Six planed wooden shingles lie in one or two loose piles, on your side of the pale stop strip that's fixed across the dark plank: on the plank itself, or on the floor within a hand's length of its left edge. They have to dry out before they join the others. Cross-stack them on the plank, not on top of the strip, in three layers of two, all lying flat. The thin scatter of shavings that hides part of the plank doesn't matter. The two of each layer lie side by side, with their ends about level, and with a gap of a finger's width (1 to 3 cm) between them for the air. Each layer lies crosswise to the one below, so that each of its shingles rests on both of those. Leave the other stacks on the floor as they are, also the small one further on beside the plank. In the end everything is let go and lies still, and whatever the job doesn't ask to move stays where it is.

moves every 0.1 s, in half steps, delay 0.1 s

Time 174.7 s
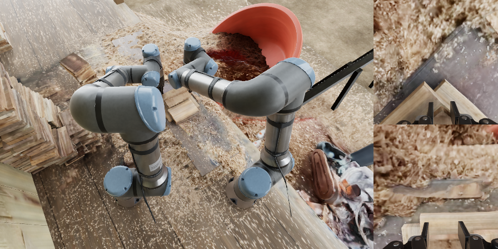C561 R509732434498600499554500416041 L470731422506600499521500598025

R484502509 L495500513
R485502507 L496500511
R485502507 L496500511
R487502506 L498500510499502498490
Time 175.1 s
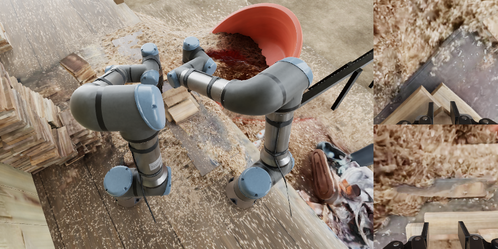C561 R507732435498600499554500416041 L468731424506600499521500598025

R486502504 L498500510
R488504503 L500502509
R488504503 L499502507
R488504503 L501504506
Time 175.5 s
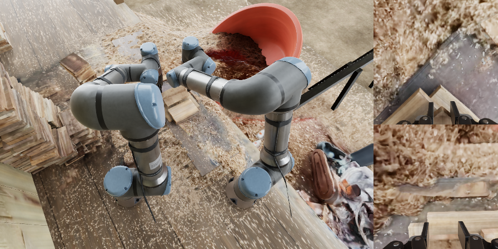C561 R507732436498600499553500416041 L468732425506600498522500598025

R488504503 L501504506
R488506503 L501504506
R488504503 L499504507
R490504502 L501502506
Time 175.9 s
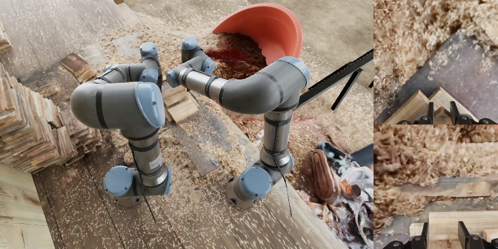C561 R506733437498600499554500416041 L467732425506600498522501598025

R490504502 L501502506
R492506501 L502504505
R493506499 L504504505
R493506499 L504504505
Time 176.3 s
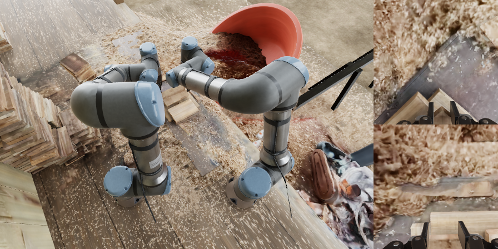C561 R506733437498600499554500416041 L467733425506600498522501598025

R493504499 L503502503
R493504499 L505500502
R495502498 L505500502
R495502498 L505500502
R494502496 L505500502
R494502496 L505500502
R494502496 L505500502
R490510498 L503508501
R488518497 L499516503
R488522499 L499520503
R489522496 L501520502
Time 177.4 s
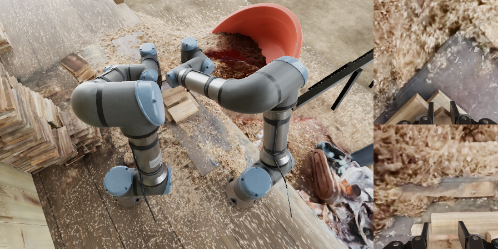C561 R505735437498600499553500415041 L466734426506600498522501598025

R492520497 L503518501
R492516497 L504514500
R492512497 L504510500501500497518
R492508497 L504506500501500497518
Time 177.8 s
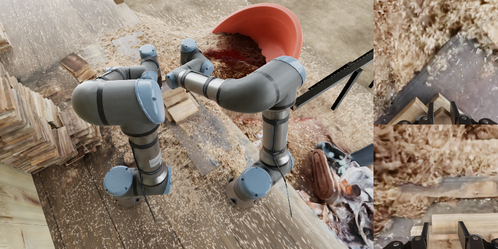C561 R505736437498600499553500416041 L466736426506600498522500598025

R494506496 L504504500501500497518
R494504496 L504502500501500497518
R495504498 L504502498499500498512
hold
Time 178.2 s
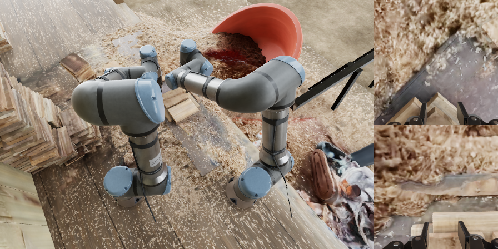C561 R504737437497600499554500416041 L467736426507600499522500598043

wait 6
R504498500 L501496502
R508494503 L501494502
R506484504 L501484502
R506476504 L498476501
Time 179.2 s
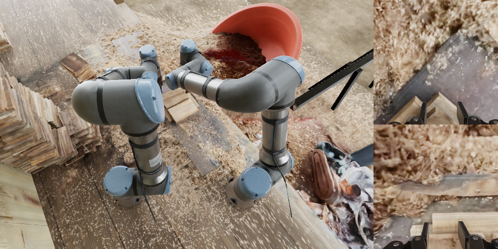C561 R505737437497600498554500416041 L467736426507600498522500598043

R503440503 L498442501
R503408503 L498410501
R501382502 L498384501
R501364502 L498366501
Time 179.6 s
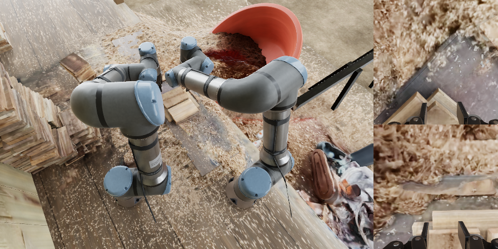C561 R505730437497600498554500416041 L467729426507600498522501598043

R503356501 L498356501
R503350501 L500352500
R502360499 L500360500
R502370499 L499370498
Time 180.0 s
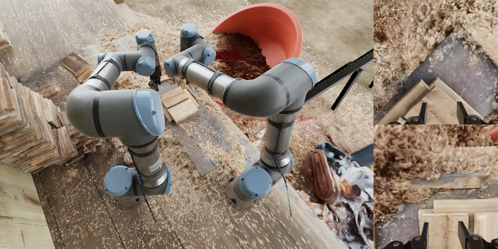C561 R505714437497600498554500416041 L467713426507600498522501598043

R502404499 L499404498
R502434499 L499436498
R502462499 L499462498
R502478499 L500480500
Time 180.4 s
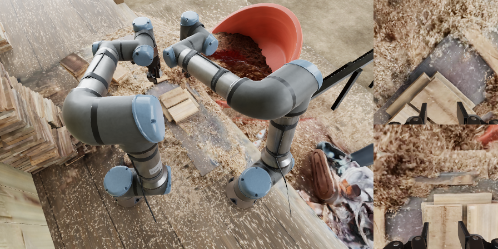C561 R505704437497600498554500416041 L467703426507600498522501598043

R501488502 L500490500
R501492502
R501494502
R501494502 L498506501
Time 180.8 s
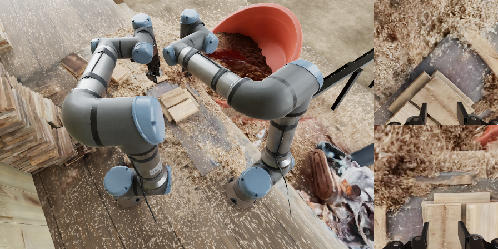C561 R505702437497600498554500416041 L467700426507600498522500598043

R502496499 L498508501
R502496499 L498508501
L500508500
L500508500
L500506500
L500506500
L500506500
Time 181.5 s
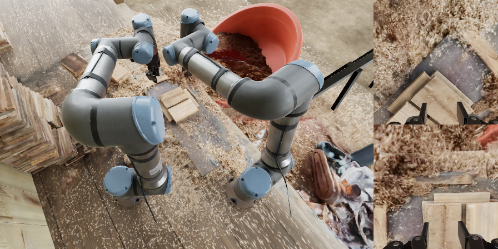C561 R505702437497600498554500416041 L467700426507600499522500598043

L500506500
L500506500
L500506500
L500506500
L499506498
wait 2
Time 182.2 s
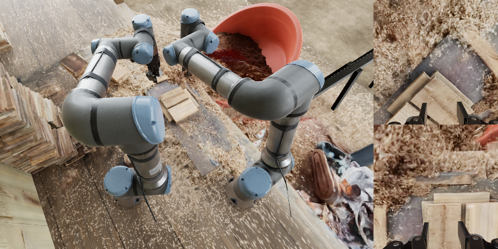C561 R505701437497600498554500416041 L467701426507600498522500598043

hold
hold
hold
hold
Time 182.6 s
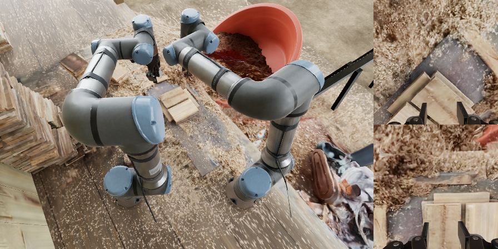C561 R505701437497600498554500416041 L467701426507600498522500598043

hold
hold
hold
hold
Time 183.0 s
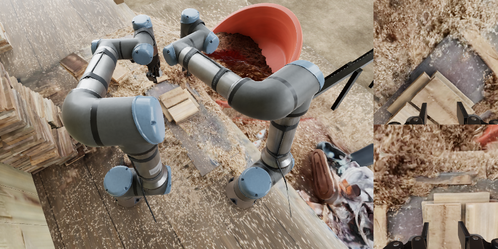C561 R505701437497600498554500416041 L467701426507600498522500598043

done
